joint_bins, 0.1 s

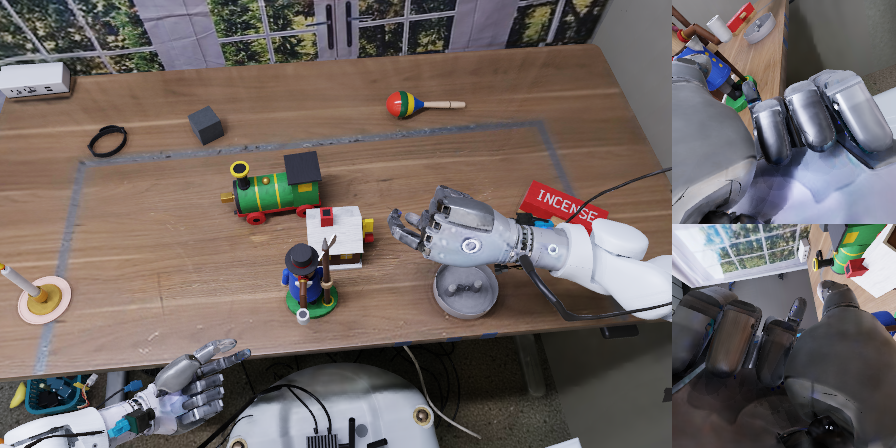R joints -95 -85 5 -120 -86 -11 -51, 409 -154 238, 82 38 -43, 3 -78 -63, 18, tips -42 -155 225, -39 -179 224, -17 -148 123, 4 -150 118, 19 -160 112. L joints 103 53 -14 -123 -92 44 -5, 290 123 106, 17 -95 28, -10 -30 -95, 36, tips -70 137 224, -70 183 225, -34 144 125, -13 145 122, 3 153 113. Camera 44 12 879, 50 -9 -86, -17 -98 0

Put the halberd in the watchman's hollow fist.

done
